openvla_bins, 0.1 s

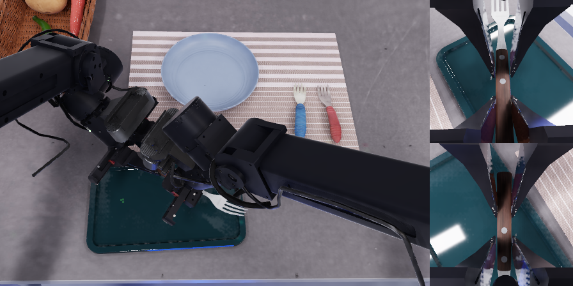R -60 58 682, -44 19 88, 48 -77 41, 16. L -97 41 695, 61 64 46, -48 77 -43, 15. Camera 699, 3 -47 -88

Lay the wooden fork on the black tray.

128 128 128 128 128 128 102 128 128 128 128 128 128 0
